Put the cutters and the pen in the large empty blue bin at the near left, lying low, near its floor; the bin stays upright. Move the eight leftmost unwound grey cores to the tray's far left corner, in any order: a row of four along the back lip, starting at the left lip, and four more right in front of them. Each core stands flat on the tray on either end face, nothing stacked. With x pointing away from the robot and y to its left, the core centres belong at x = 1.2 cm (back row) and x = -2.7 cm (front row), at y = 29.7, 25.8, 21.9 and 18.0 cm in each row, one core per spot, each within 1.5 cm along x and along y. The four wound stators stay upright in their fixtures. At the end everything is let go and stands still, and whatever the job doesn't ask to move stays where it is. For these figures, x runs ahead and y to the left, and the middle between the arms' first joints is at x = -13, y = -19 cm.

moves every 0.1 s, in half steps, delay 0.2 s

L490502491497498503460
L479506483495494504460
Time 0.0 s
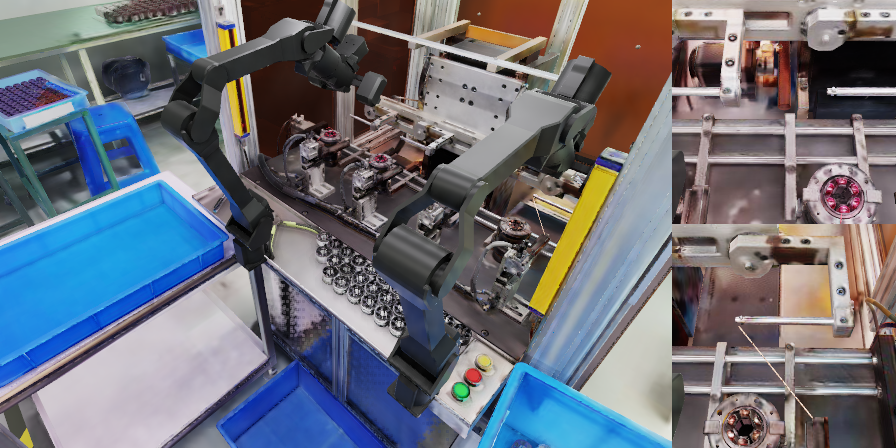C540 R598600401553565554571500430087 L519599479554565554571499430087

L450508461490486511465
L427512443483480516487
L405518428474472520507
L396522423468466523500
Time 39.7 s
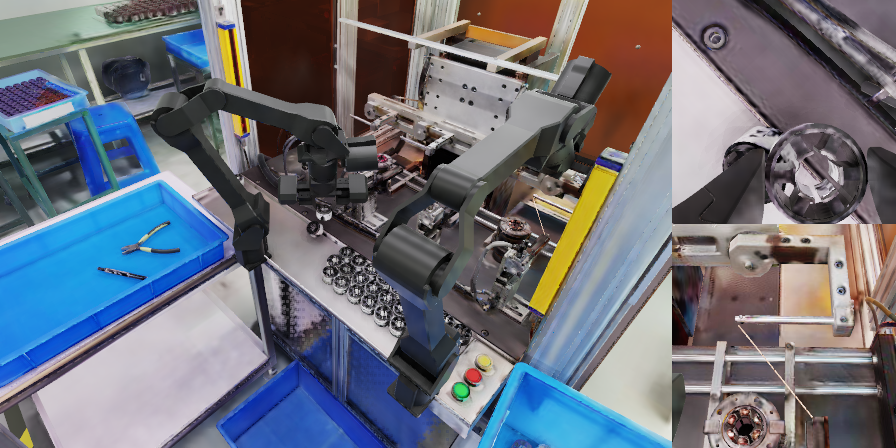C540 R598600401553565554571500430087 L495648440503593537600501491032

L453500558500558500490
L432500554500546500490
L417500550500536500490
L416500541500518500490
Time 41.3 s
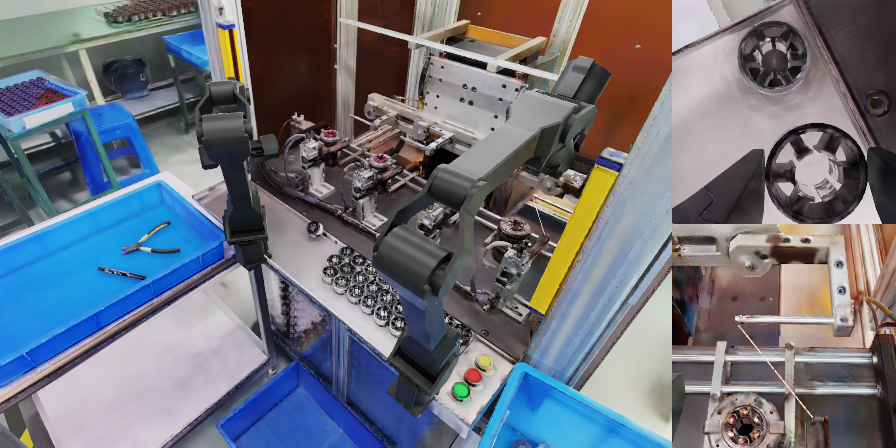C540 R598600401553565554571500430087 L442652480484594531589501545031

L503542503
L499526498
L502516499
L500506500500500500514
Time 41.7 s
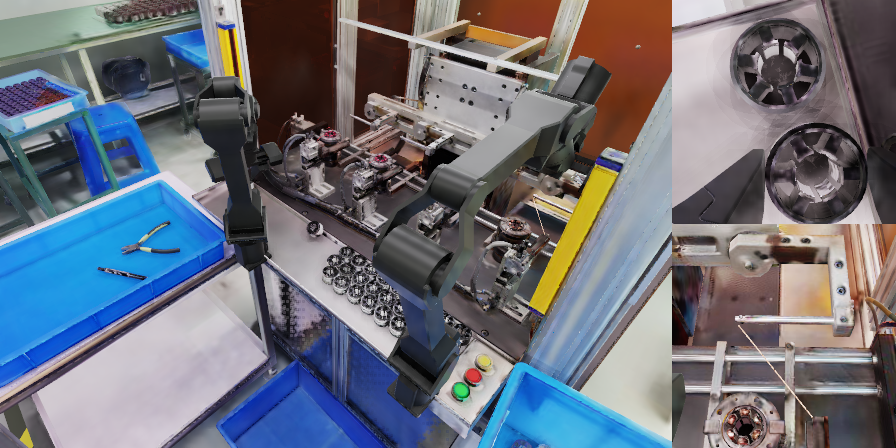C540 R598600401553565554571500430087 L443661481482594530587501550031

L502504499500500500513
L502500499500500500513
hold
hold
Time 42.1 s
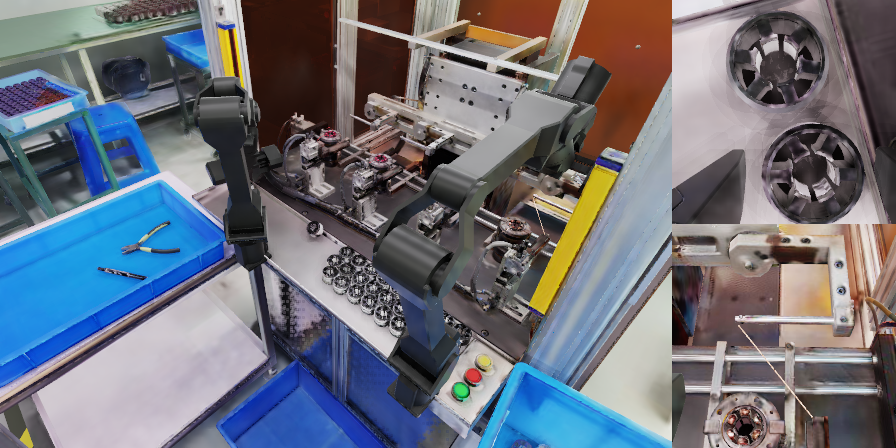C540 R598600401553565554571500430087 L443662481482594530587501550044

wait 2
L500490500
L498480501
L500468500
L500464500
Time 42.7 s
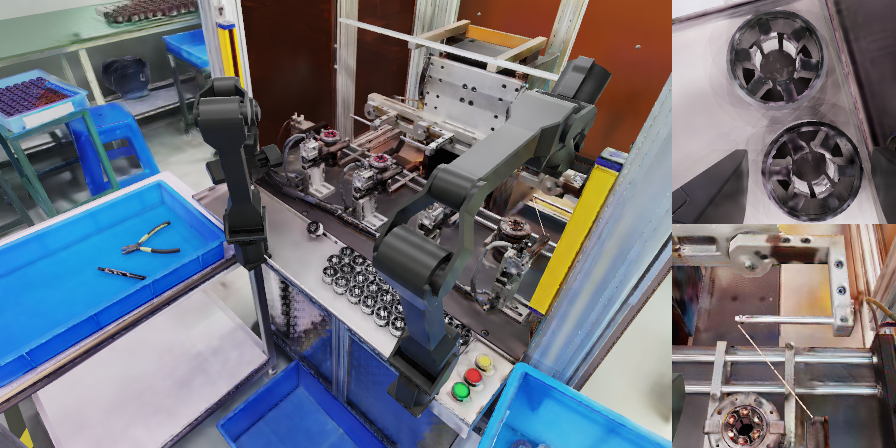C540 R598600401553565554571500430087 L443660481482594530587501550043

L493472484500532500500
L486484463501564502500
L511494441504588500505
L538496431509596500505
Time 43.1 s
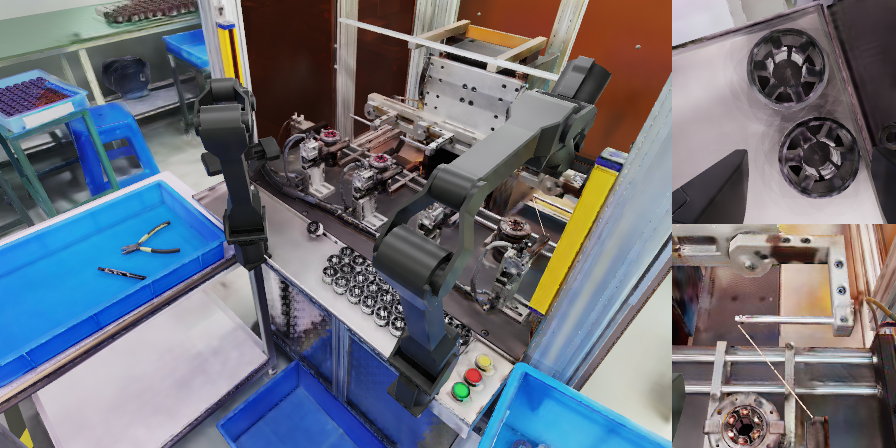C540 R598600401553565554571500430087 L441654477488594533595501532043

L573498427511590500500
L594498426514582498500
L617500423513568494500
L629498421514560492500
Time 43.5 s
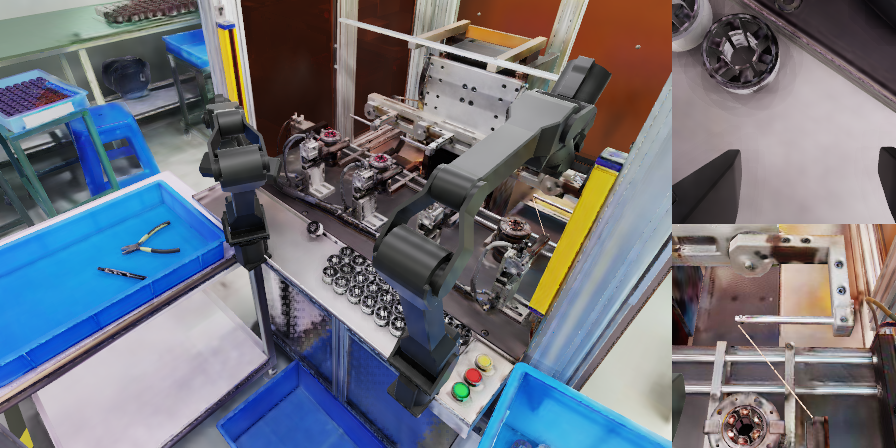C540 R598600401553565554571500430087 L453653463511591540596501471048

L627496425512552493500
L577498451507530495500
L565498459507524495500
L552500464507520495500
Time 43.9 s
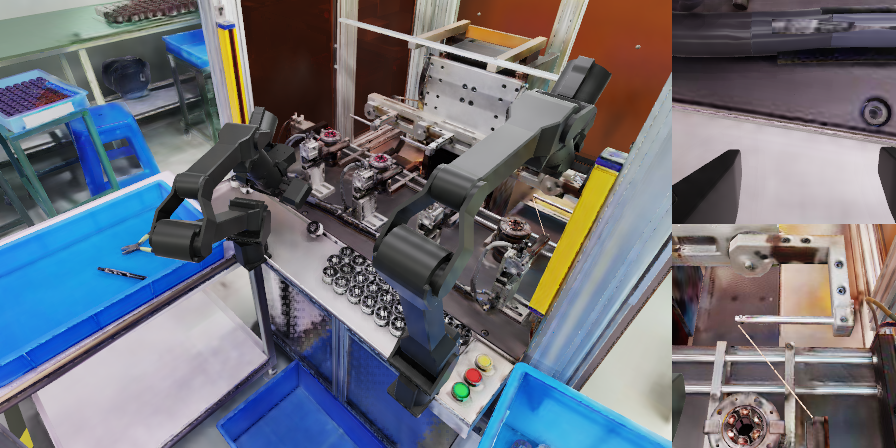C540 R598600401553565554571500430087 L476652450530586541580500441048

L558502444505522496500
L557500431503524497500
L545498439501522497500
L524498459501512497500
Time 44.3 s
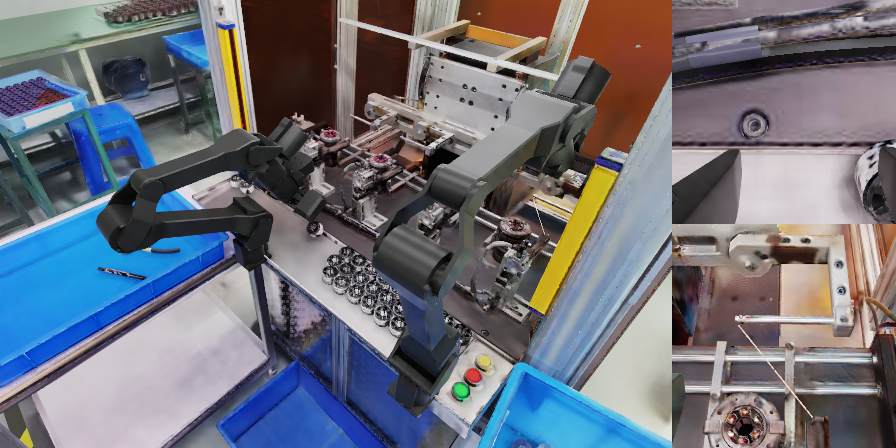C540 R598600401553565554571500430087 L488652440540583538568500427048

L507500482501506502500
L503500492
hold
hold
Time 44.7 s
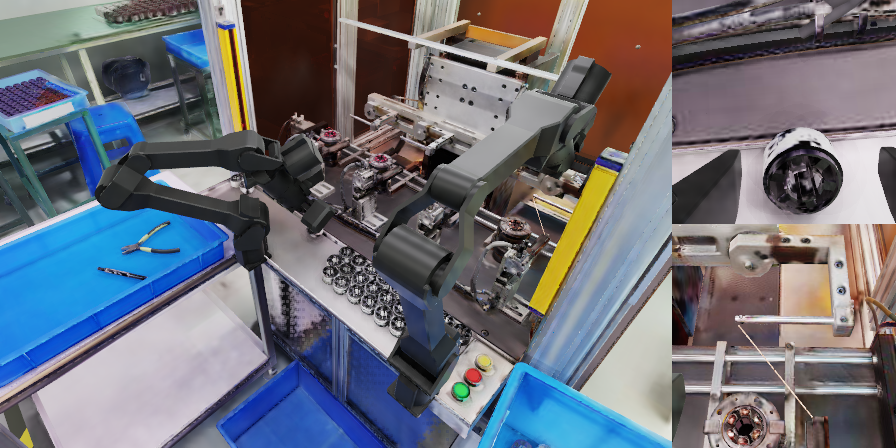C540 R598600401553565554571500430087 L491652435542583536565500424048

hold
hold
L499510503500502500500
L499520503
L498534501
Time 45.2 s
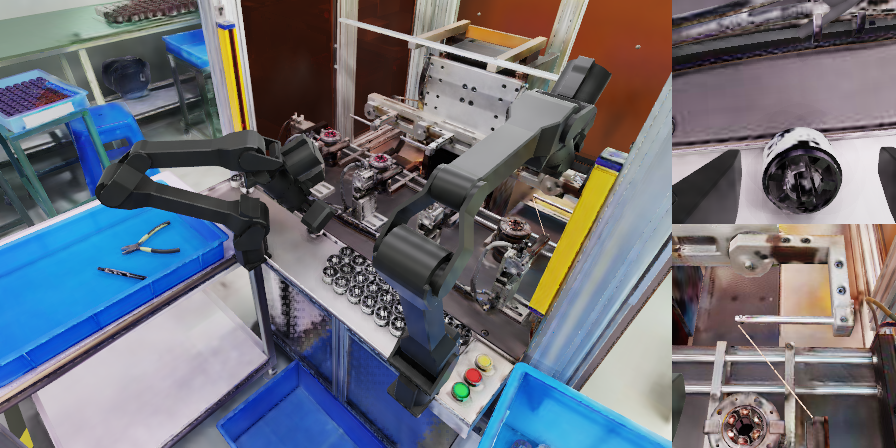C540 R598600401553565554571500430087 L491653435542583536565500424048

L499538498
L500534500
L500526500
L500516500
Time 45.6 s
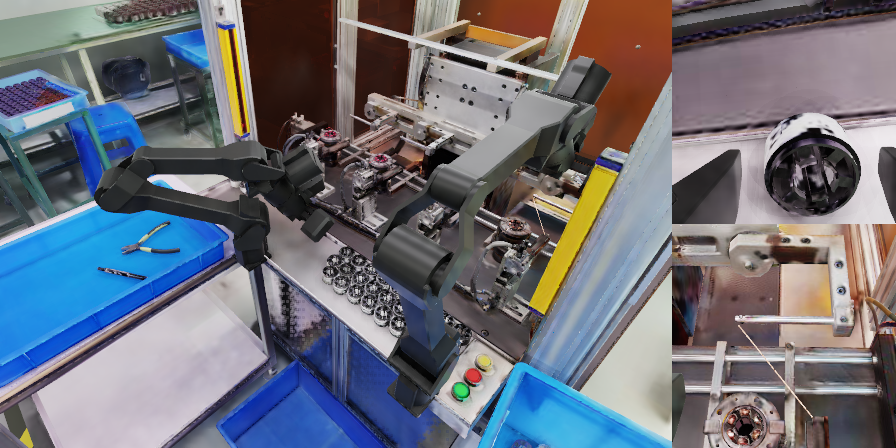C540 R598600401553565554571500430087 L490660435541584535563501423048

L500510500
L500502500500502500460
L498500501500502500460
L500500500500502500466
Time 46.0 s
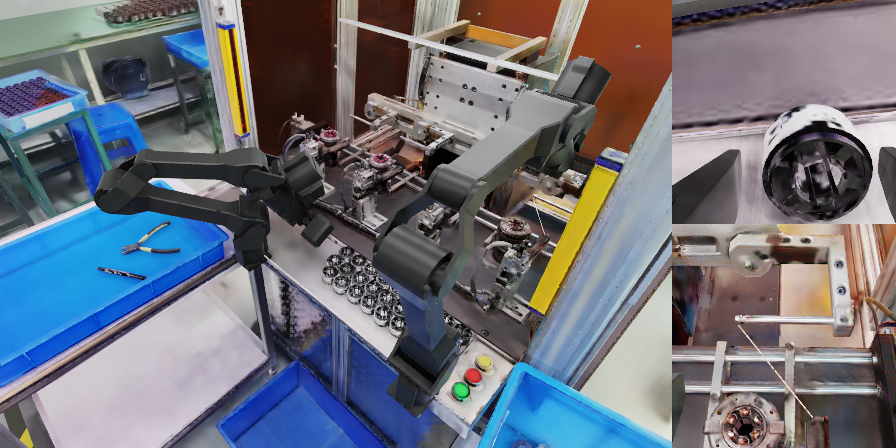C540 R598600401553565554571500430087 L490662435541584535564501423041

L500500500500500500469
L500500500500500500469
L500500500500500500469
hold
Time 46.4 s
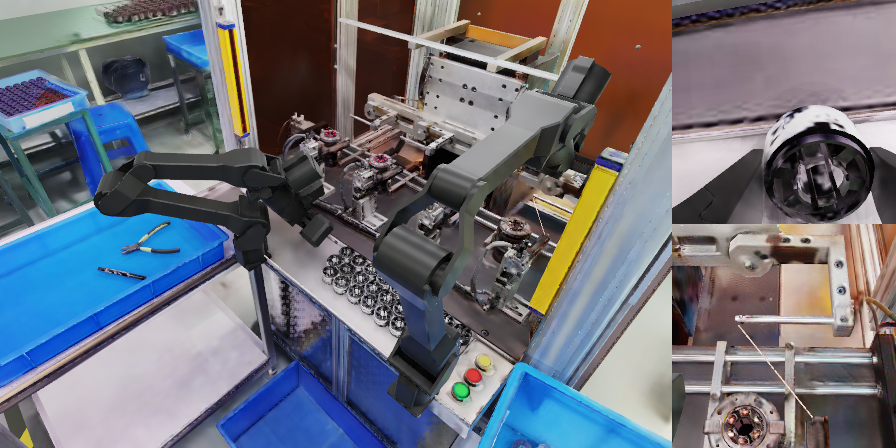C540 R598600401553565554571500430087 L490662435542584535563501422032

L499490492495500504490
L495478485492500508490
L500482476479518527490
L502494469468536547490
L507504460466548556490
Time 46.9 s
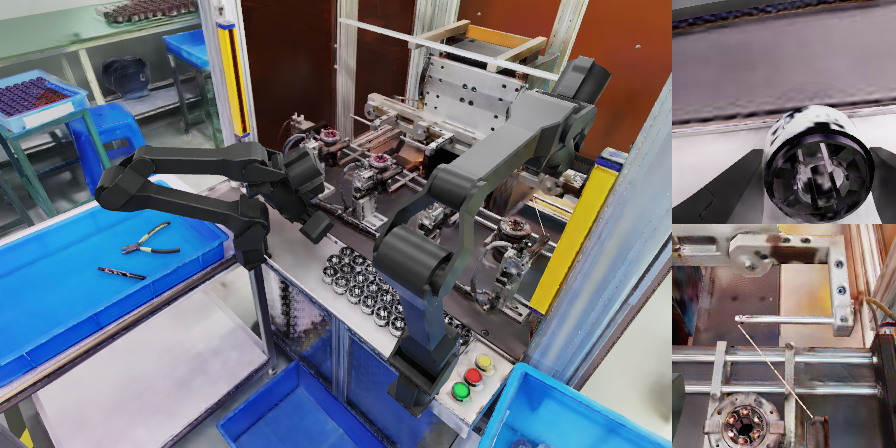C540 R598600401553565554571500430087 L490659433536589529562501422032

L508510457471548559490
L506516469480538550490
L504518479485532540490
L500516489492516521490
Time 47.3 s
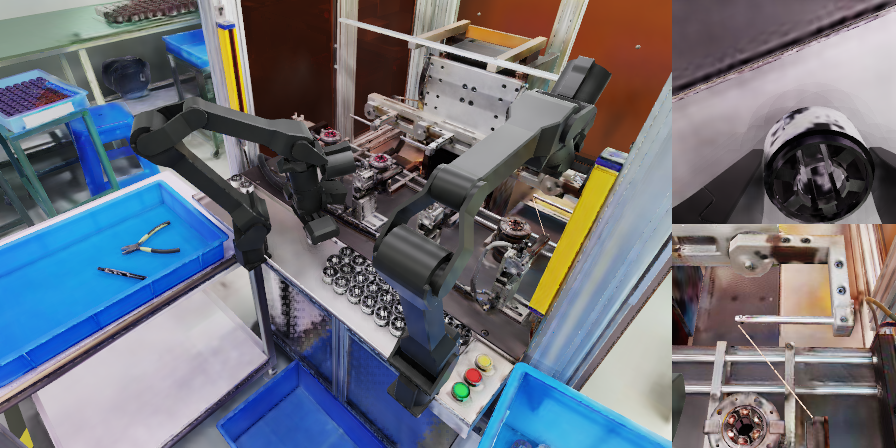C540 R598600401553565554571500430087 L491661426506600504536501407032

L500512496496504506490
L499508498500500500514
L500504500501500502513
L500500500501500502513
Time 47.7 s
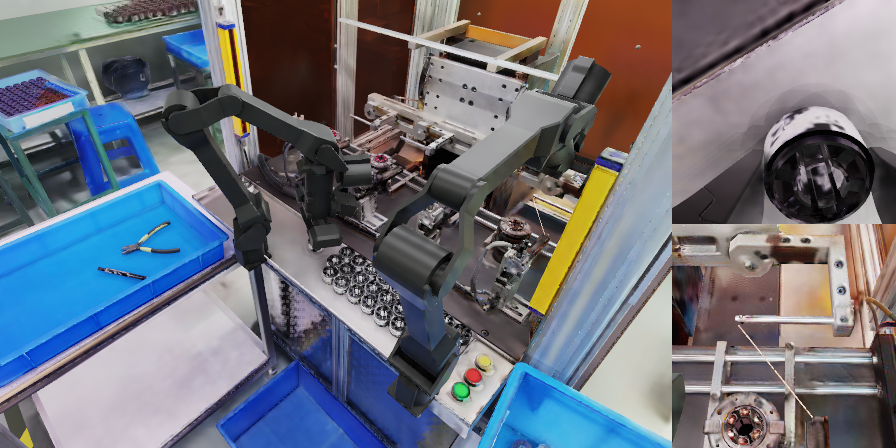C540 R598600401553565554571500430087 L491663424493600499526501403032

hold
hold
hold
hold
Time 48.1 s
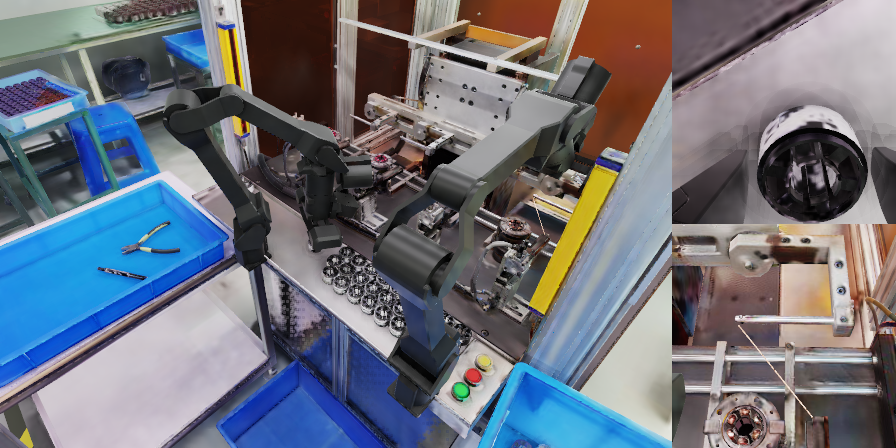C540 R598600401553565554571500430087 L491663424493600499526501403043

L500500500504500485500
L498500501507500471500
L496500500511500456500
L497496499513500446500
L497496499511500456500
L498498501508500468500
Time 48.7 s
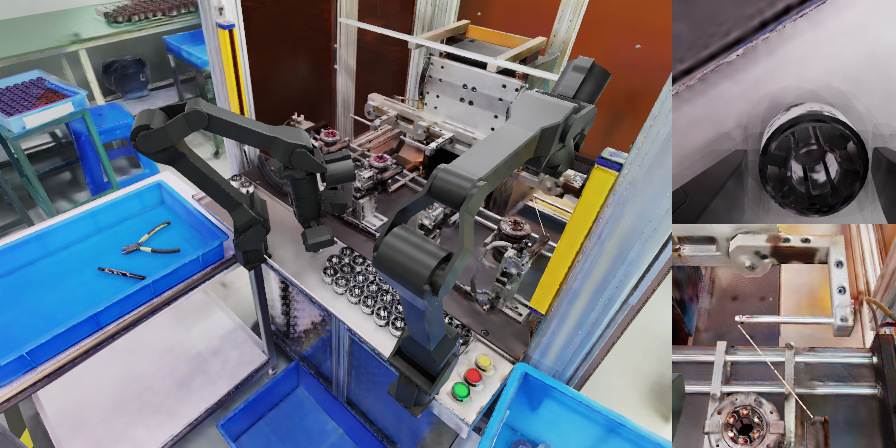C540 R598600401553565554571500430087 L491663424516599505526500403043

L498498501504500485460
L499500503502500495460
L501500502502500499469
L500500500500500500470
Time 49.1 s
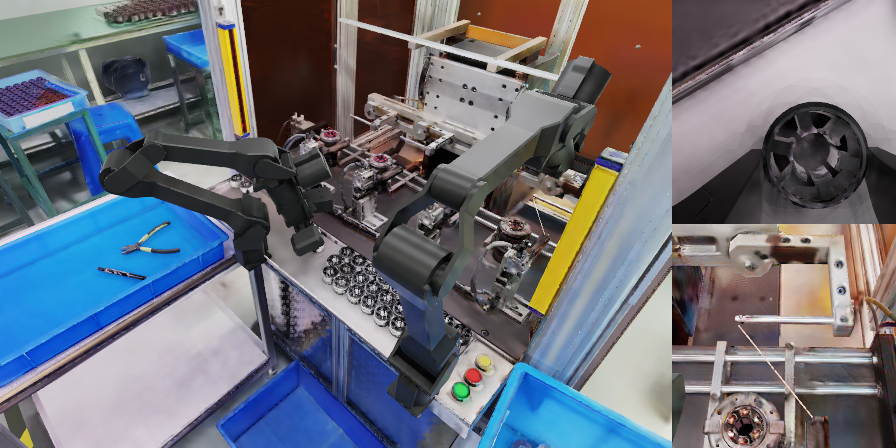C540 R598600401553565554571500430087 L491662424535593510526500403031

L500500500500500500470
L500500500500500500470
hold
hold
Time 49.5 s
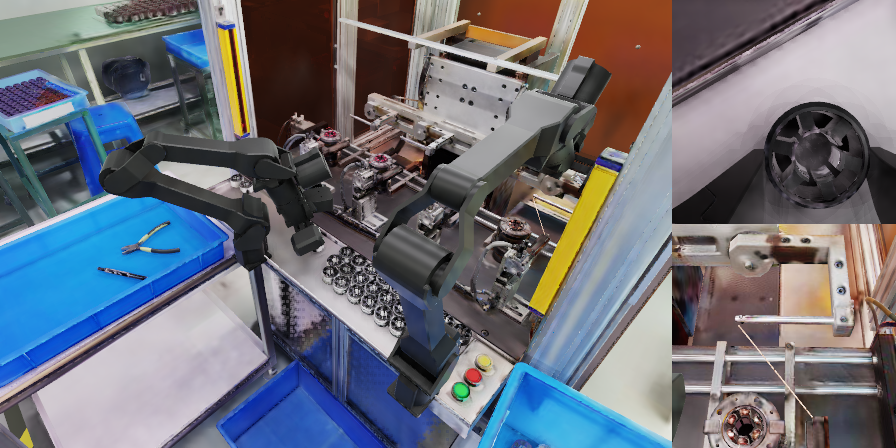C540 R598600401553565554571500430087 L491662424535593510526501403031

hold
hold
L500486500
L500470500
L500456500
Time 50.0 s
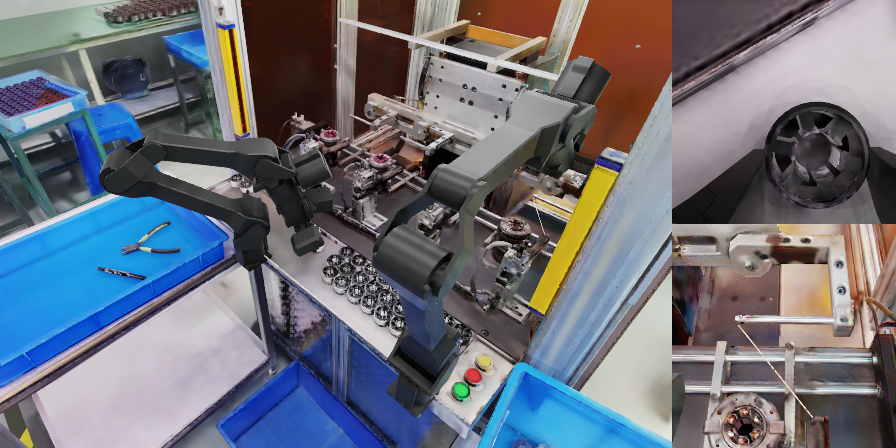C540 R598600401553565554571500430087 L491662424535593510526501403031

L500452500
L489464520500486500490
L479478537500474500490
L459490566500454500490
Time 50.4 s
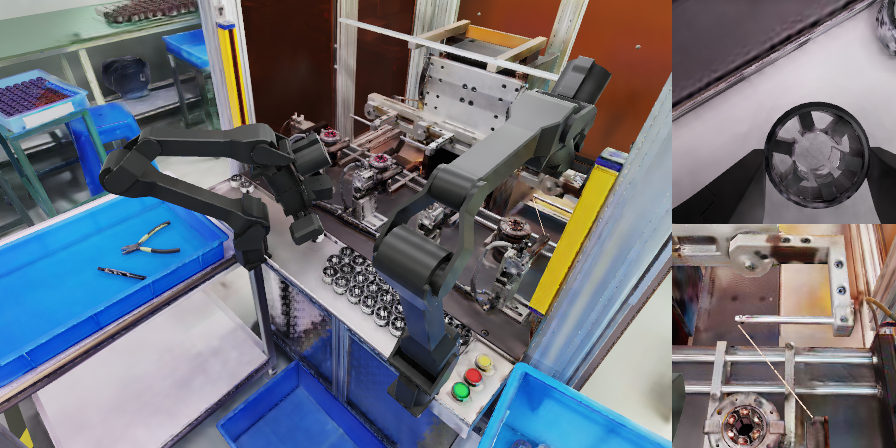C540 R598600401553565554571500430087 L490654425535593511528501404031

L444494586500442500490
L426498596500434500490
L418500593500436500490
L405498592500436500490
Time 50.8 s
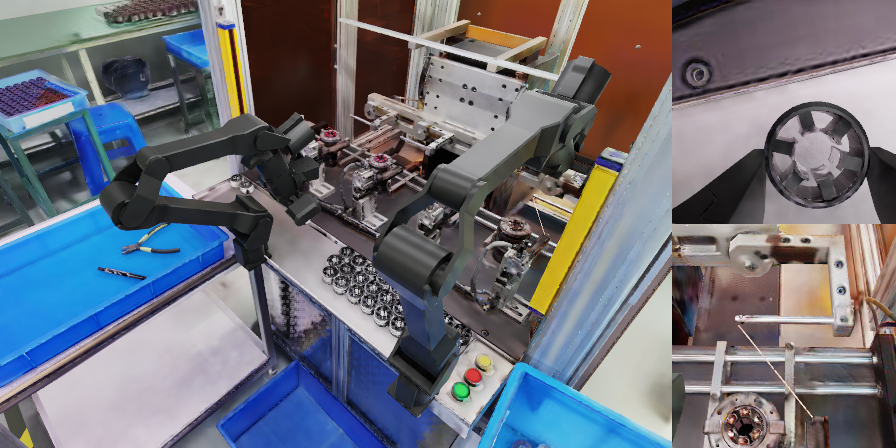C540 R598600401553565554571500430087 L479652441528593524563501422031

L396500591500436500490
L389500590500436500490
L385500587500438500490
L384500584500440500490
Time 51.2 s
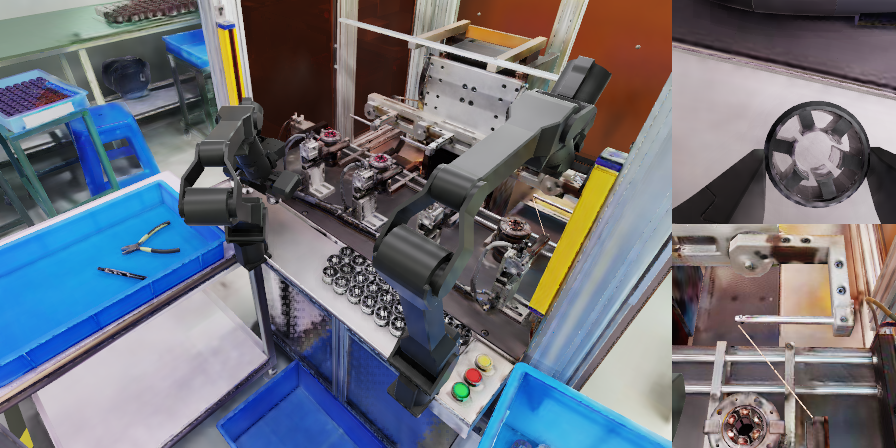C540 R598600401553565554571500430087 L459652458514594532590501457031

L383498582502442499490
L397506569500448500490
L413510560500456500490
L448528536500474500490
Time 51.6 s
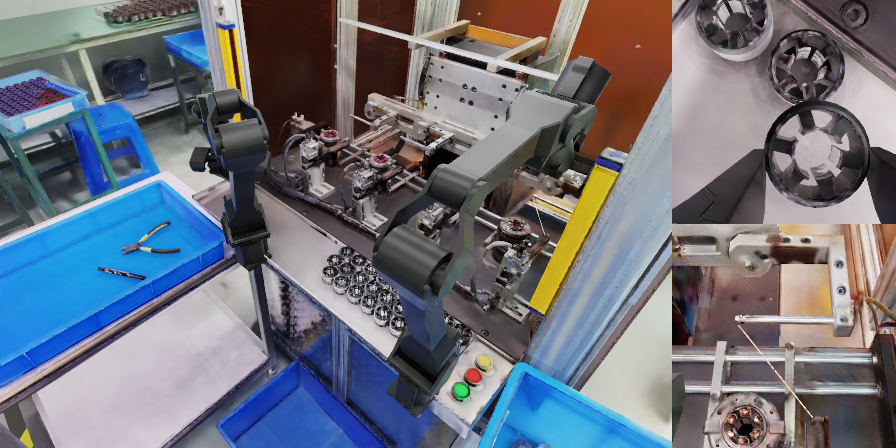C540 R598600401553565554571500430087 L436653474502594535600500496031

L471538519500488500490
L492544506
L498540501
L501526497
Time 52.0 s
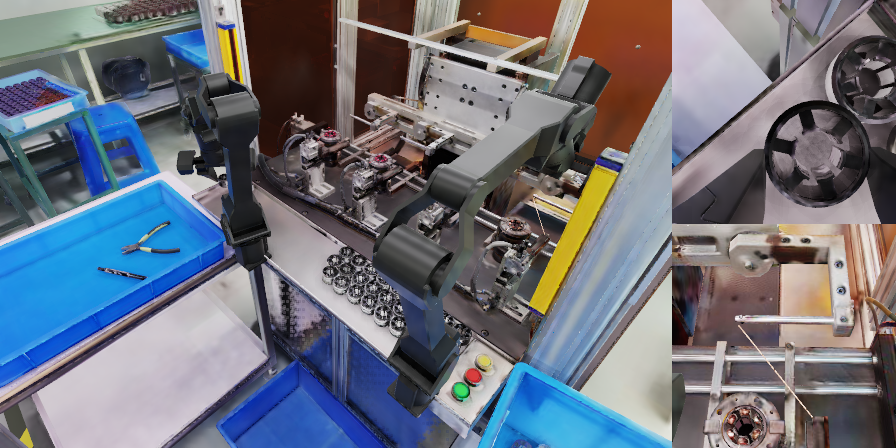C540 R598600401553565554571500430087 L429658479497594535600500508031

L499514498
L500506500500500500514
L500502500500500500514
L501502497498500501513
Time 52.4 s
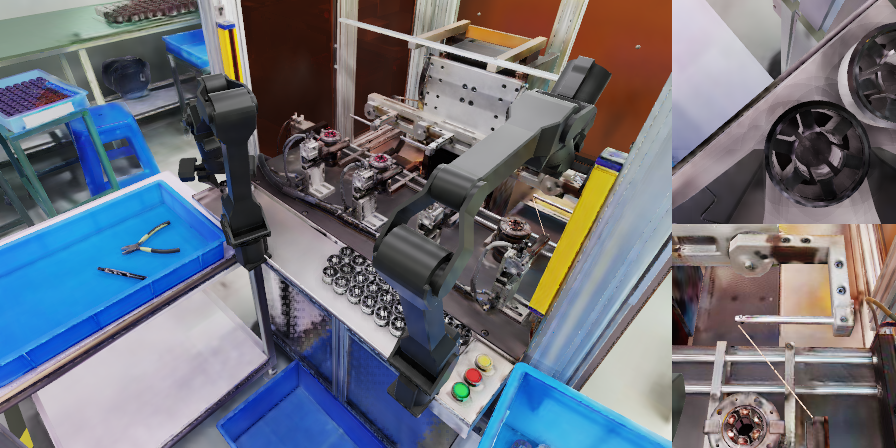C540 R598600401553565554571500430087 L429663479497594535600500509031

hold
hold
hold
hold
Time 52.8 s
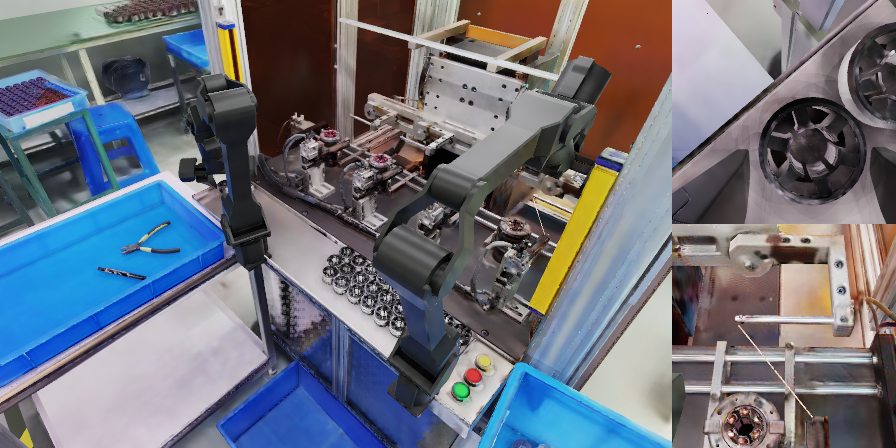C540 R598600401553565554571500430087 L429663479497594534600500508043

hold
L500488500
L500476500
L500462500
L498456501
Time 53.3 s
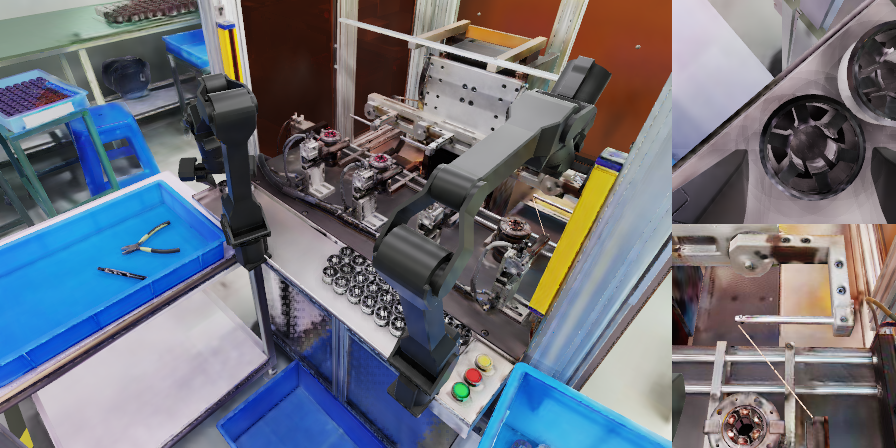C540 R598600401553565554571500430087 L429662479497594534600500508043

L519468488502508499500
L538484472502518499500
L570498445498534501500
L593498429498546501500
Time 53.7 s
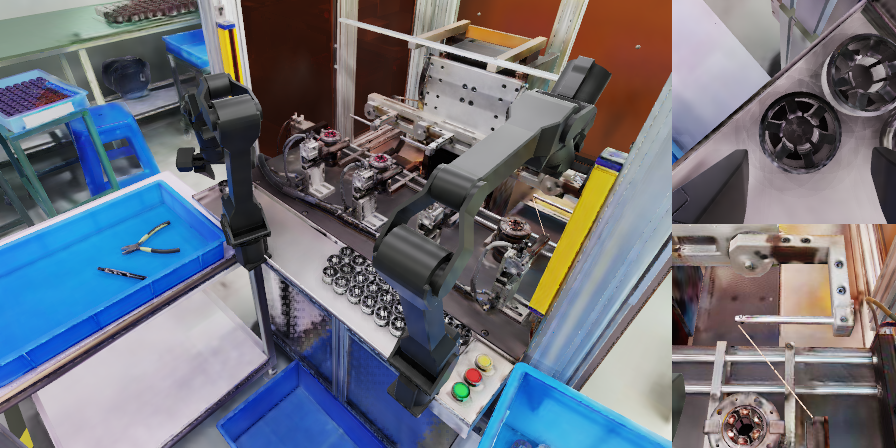C540 R598600401553565554571500430087 L432655477499594535600500503043

L609502415496554500500
L611502410496558500500
L612504407495560502500
L610504406495560502500
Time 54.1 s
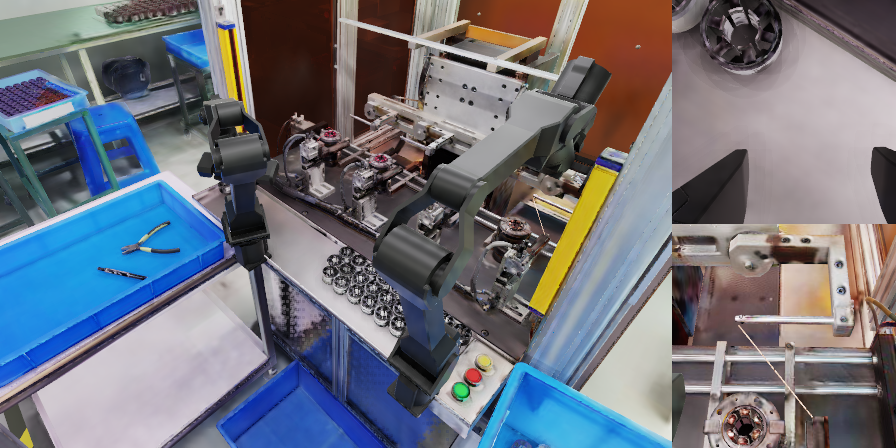C540 R598600401553565554571500430087 L453654461510595531595500468043

L602502409496558502500
L595502413497556503500
L592502416497556503500
L590502417497556503500
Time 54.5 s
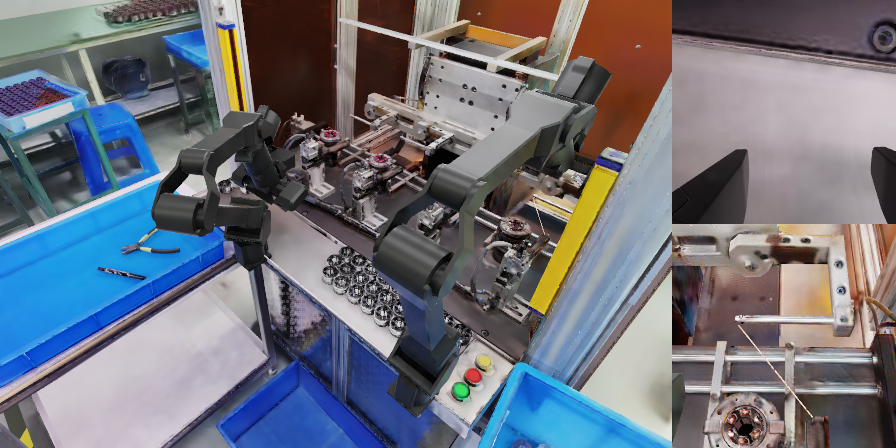C540 R598600401553565554571500430087 L474655443520596522573500432043

L595502413498562505500
L601502408498568505500
L605500406500572504500
L604500409499574503500
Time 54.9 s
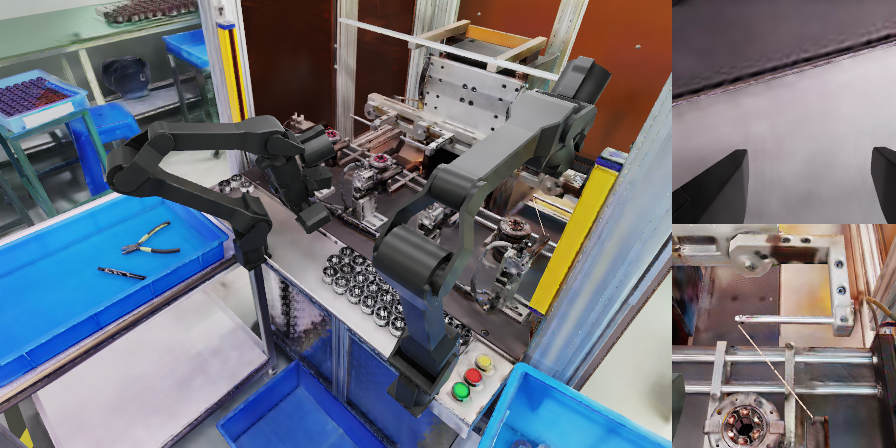C540 R598600401553565554571500430087 L493655426525596511539501408043

L591500423499568503500
L578500438500560500500
L552500460500540500500
L533500475500526500500
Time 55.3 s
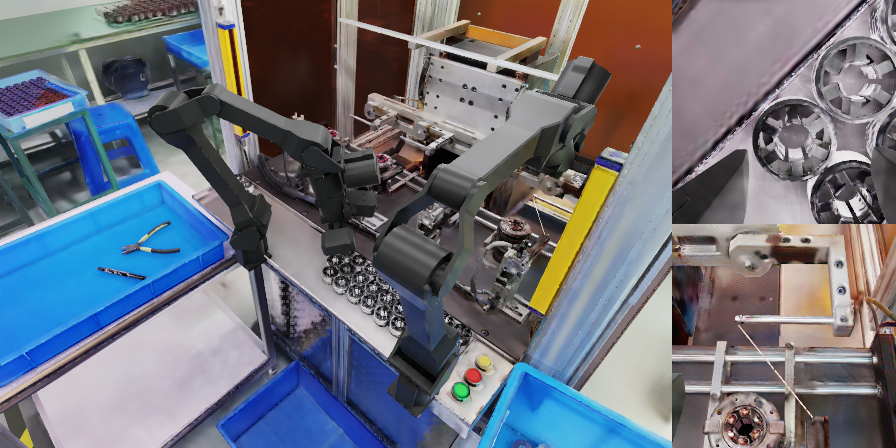C540 R598600401553565554571500430087 L511656411524597499493501400043

L515498489500512500500
L505498498
hold
hold
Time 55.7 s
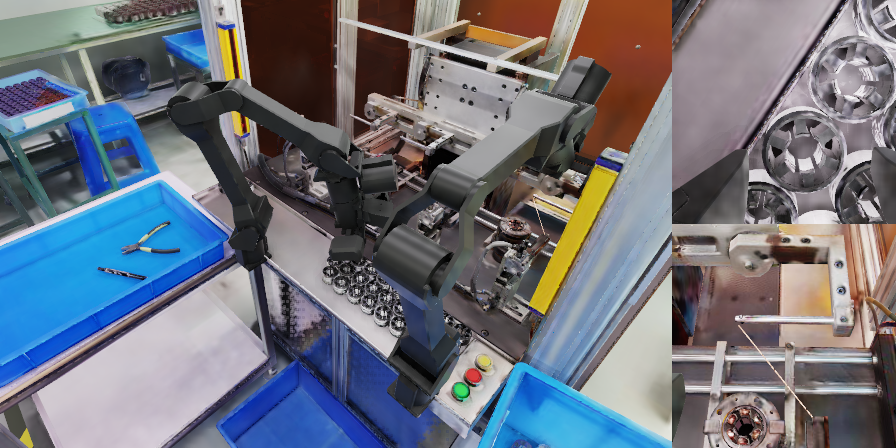C540 R598600401553565554571500430087 L516656408523597496481501402043

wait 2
L496500506500464500500
L490502511500428500500
L488500516500404500500
L486500519500398500500
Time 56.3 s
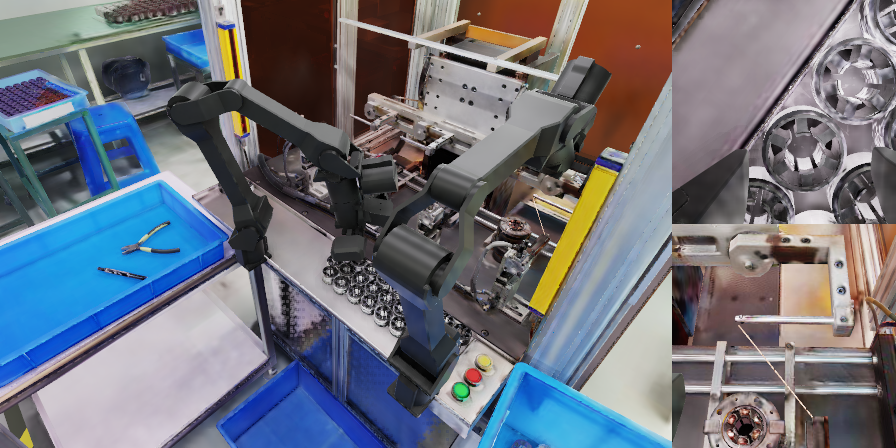C540 R598600401553565554571500430087 L515656409524597502504501400043

L486498519500396500500
L486500519500394500500
L486500519500398500500
L485500520500398500500
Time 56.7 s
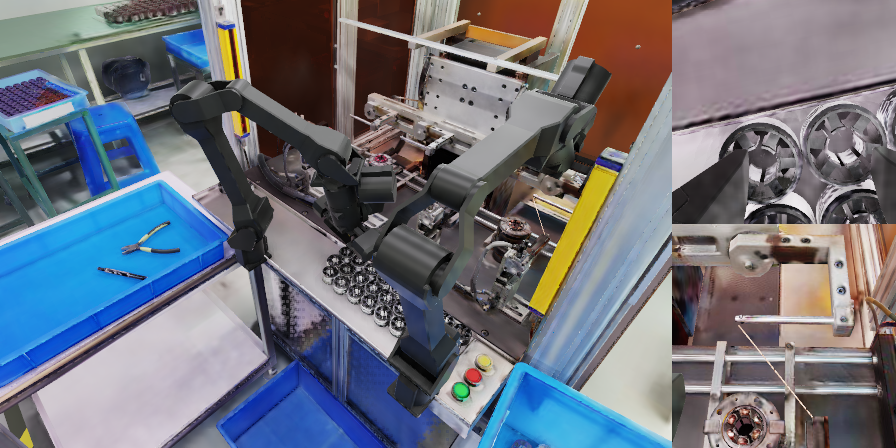C540 R598600401553565554571500430087 L512656412517597517568501427043

L486500517500404500500
L487500515502410499500
L494500507502448499500
L499500503500484500500
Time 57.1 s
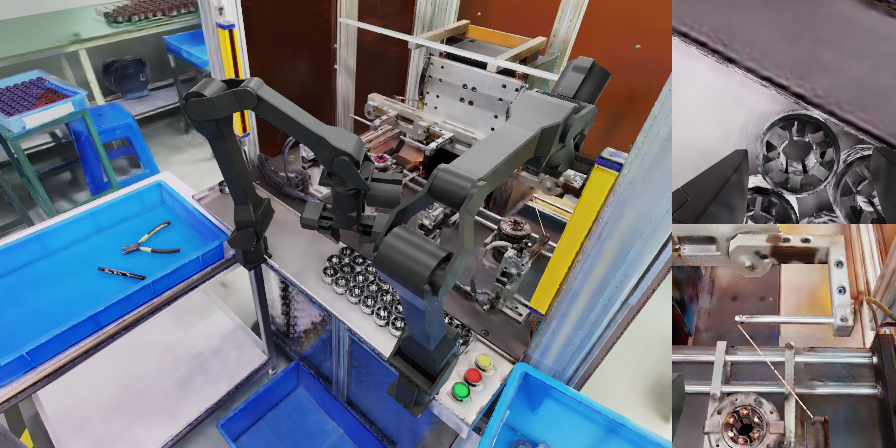C540 R598600401553565554571500430087 L509656416502597524599501485043

hold
hold
hold
hold
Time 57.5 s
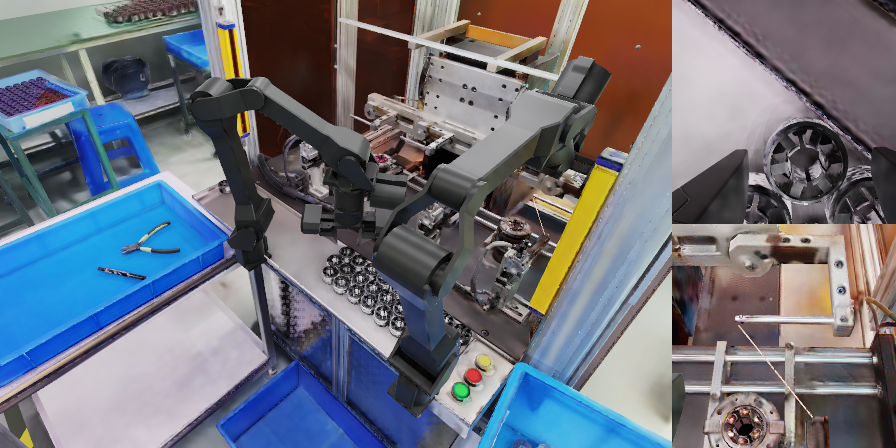C540 R598600401553565554571500430087 L509656416500597525600502492043

L500508500
L501516502
L499524503
L498526501
L498520501
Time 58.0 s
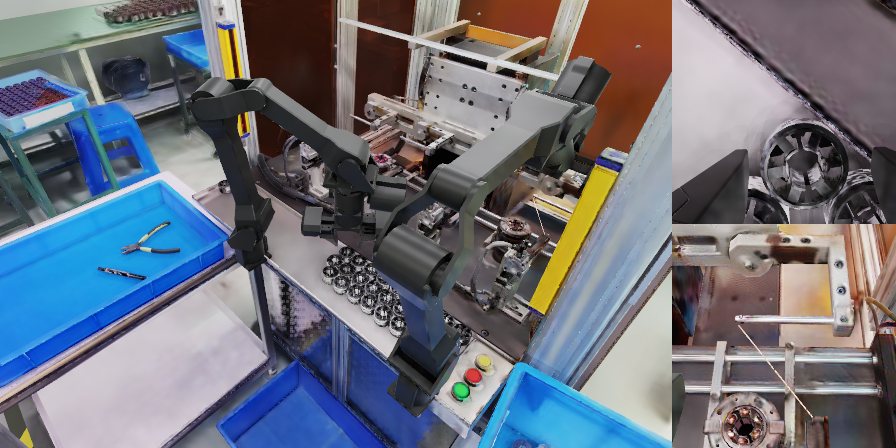C540 R598600401553565554571500430087 L509658416501597525600501493043

L500516500
L499510498
L498506496
L497502497500500500460
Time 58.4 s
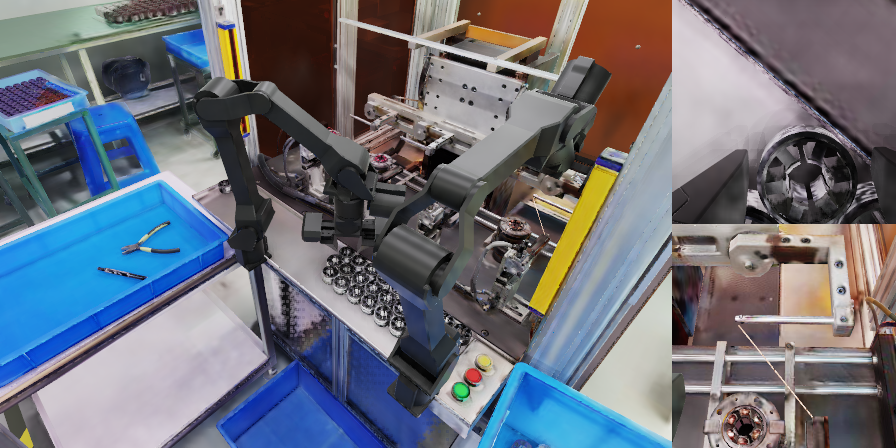C540 R598600401553565554571500430087 L509662416501597525600501493043

L496502500500500500460
L496502502500500500468
L500500500500500500470
L500500500500500500470
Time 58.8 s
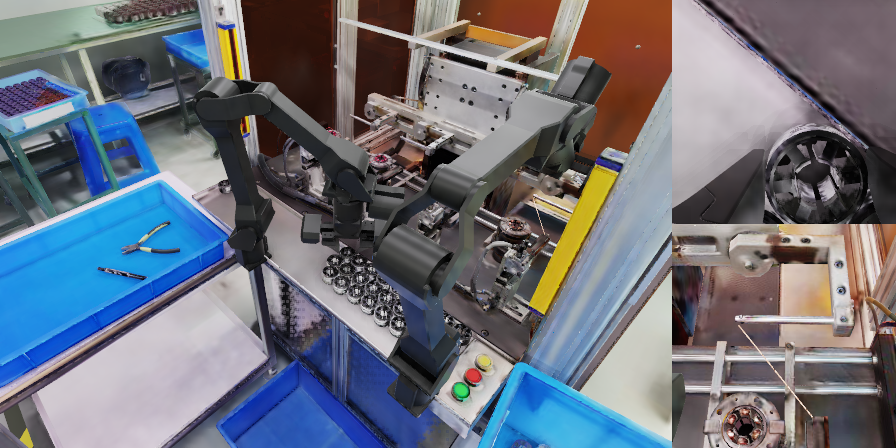C540 R598600401553565554571500430087 L509662416501597525600501493031

L500500500500500500470
L498486501
L497470503
L501456502
L500450500
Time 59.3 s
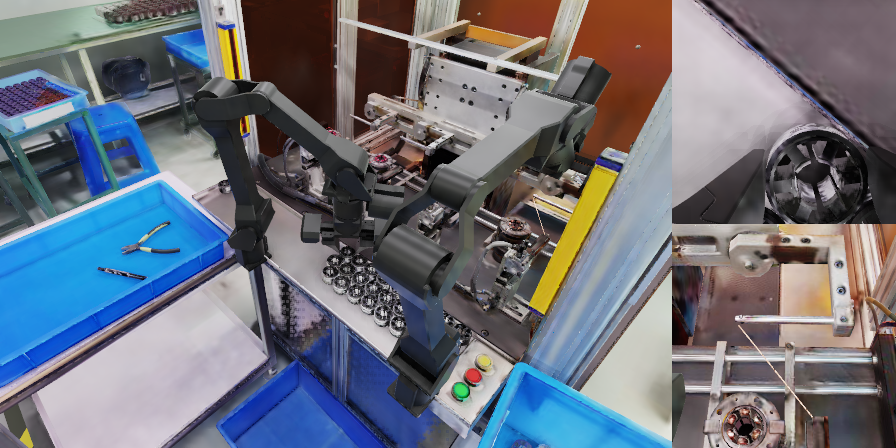C540 R598600401553565554571500430087 L509660416501597524600501493031

L488462518500518500490
L477476536500534500490
L452490560500546500490
L434494575502550499490
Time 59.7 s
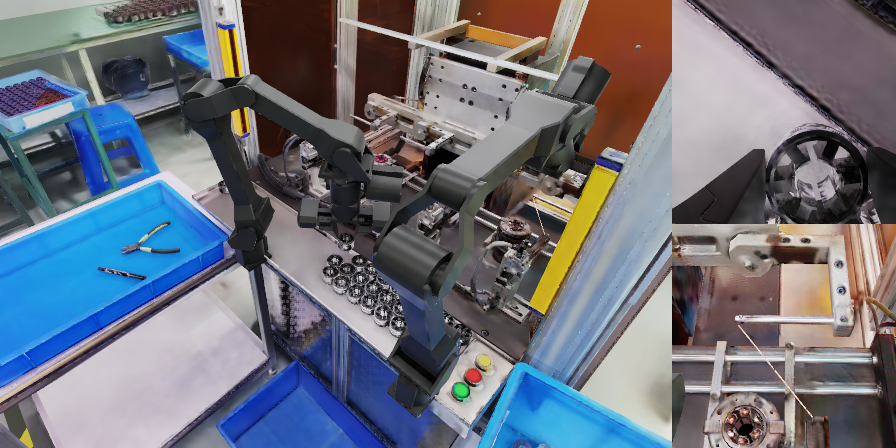C540 R598600401553565554571500430087 L506652420503597524598501482031

L416500576503536501490
L409500571500522500490
L394500568498496501490
L381500567500480500490
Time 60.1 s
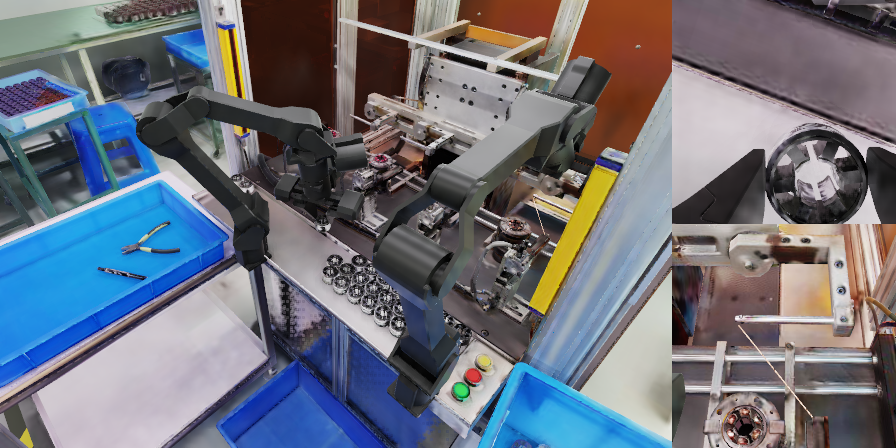C540 R598600401553565554571500430087 L493651433509597523592501460031

L382498560500462500490
L386498554500450500490
L386498554500436500490
L385500557500424500490
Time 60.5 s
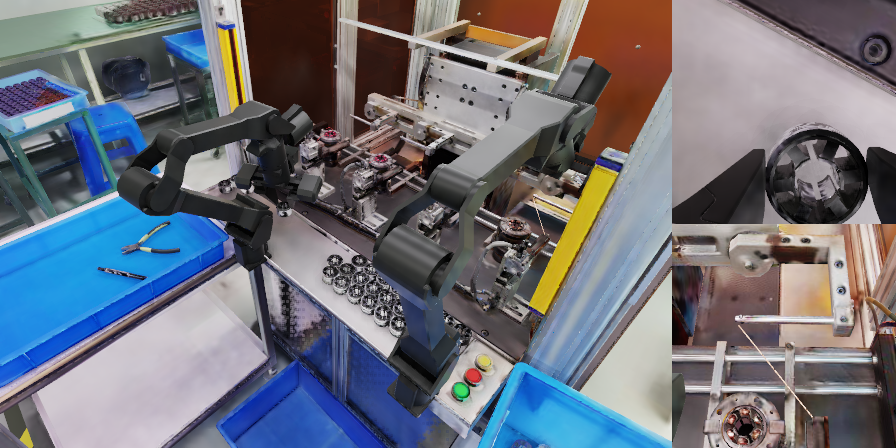C540 R598600401553565554571500430087 L467651446503597523598501482031

L403498558502424499490
L418498553502424499490
L442498562500424500490
L458498573500420500490
